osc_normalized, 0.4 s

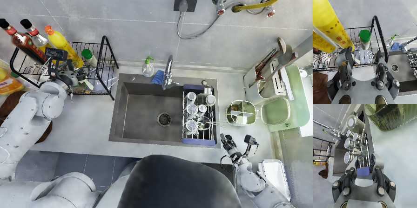R 393 -285 57, 78 46 -42, 5 -72 -69, 35. L 450 461 334, 88 10 -46, 12 -99 0, 64. Camera 185 38 931, 31 9 -95, 28 -96 0

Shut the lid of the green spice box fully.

[0.070, -0.280, 0.145, -0.163, -0.109, -0.034, 0.41, 0.000, 0.000, 0.000, 0.000, 0.000, 0.000, -0.08]
